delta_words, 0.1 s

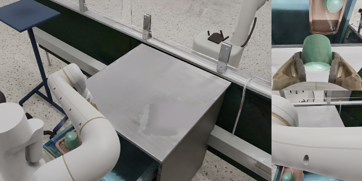R -196 851 809, 16 94 31, -78 -7 62, 64. Camera 914, 0 67 74, 100 0 0

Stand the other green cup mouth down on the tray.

R left 22 down 38 near 22 ccw 1 tipright 1 close 41
